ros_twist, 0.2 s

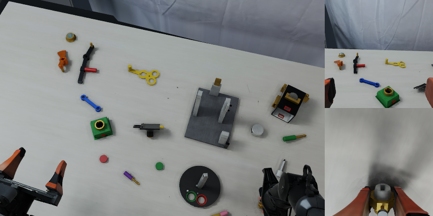R 254 -274 19, 0 0 -100, -95 -32 0, 25. L 187 284 203, 99 -7 -11, -6 -100 6, 100. Camera 68 -32 895, 41 10 -91, 25 -97 0

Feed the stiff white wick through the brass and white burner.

right_twist: {linear: {x: 0.000, y: 0.000, z: 0.000}, angular: {x: 0.00, y: 0.00, z: 0.00}}
right_gripper: {position: 0.000}
left_twist: {linear: {x: 0.000, y: 0.000, z: 0.000}, angular: {x: 0.00, y: 0.00, z: 0.00}}
left_gripper: {position: 0.100}
